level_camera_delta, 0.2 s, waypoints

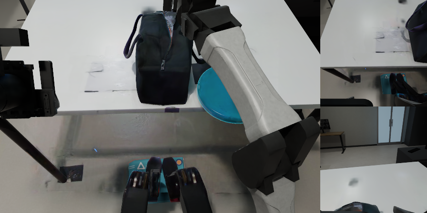R 77 328 588, 9 14 99, 100 3 -9, 73. L -255 394 286, -3 67 74, 100 1 3, 74. Camera 611, 1 81 59, 100 -1 0

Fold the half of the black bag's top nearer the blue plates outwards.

R499525503494501496500
